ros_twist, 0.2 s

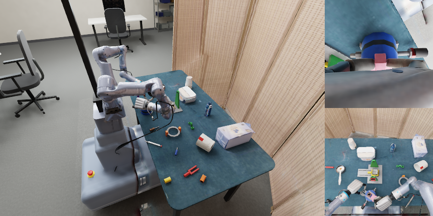R 208 0 96, 24 41 -88, -82 57 4, 15, tips -6 111 103, -24 130 133, -28 82 82, -48 88 81, -64 89 70. L 278 112 73, -26 -43 -87, 85 -53 1, 20, tips -17 108 103, -2 127 134, 8 89 66, 27 85 67, 45 85 61. Camera 66 -923 873, 24 73 -65, 95 -32 -1

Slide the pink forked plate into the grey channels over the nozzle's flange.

right_twist: {linear: {x: 0.018, y: 0.026, z: 0.001}, angular: {x: 0.00, y: -0.01, z: 0.01}}
right_gripper: {position: 0.000}
right_thumb: {thumb_x: 0.000, thumb_y: 0.000, thumb_z: 0.000}
right_index: {index_x: 0.000, index_y: 0.000, index_z: 0.000}
right_middle: {middle_x: 0.000, middle_y: 0.000, middle_z: 0.000}
right_ring: {ring_x: 0.000, ring_y: 0.000, ring_z: 0.000}
right_little: {little_x: 0.000, little_y: 0.000, little_z: 0.000}
left_twist: {linear: {x: 0.000, y: 0.000, z: 0.000}, angular: {x: 0.00, y: -0.01, z: 0.00}}
left_gripper: {position: 0.000}
left_thumb: {thumb_x: 0.000, thumb_y: 0.000, thumb_z: 0.000}
left_index: {index_x: 0.000, index_y: 0.000, index_z: 0.000}
left_middle: {middle_x: 0.000, middle_y: 0.000, middle_z: 0.000}
left_ring: {ring_x: 0.000, ring_y: 0.000, ring_z: 0.000}
left_little: {little_x: 0.000, little_y: 0.000, little_z: 0.000}
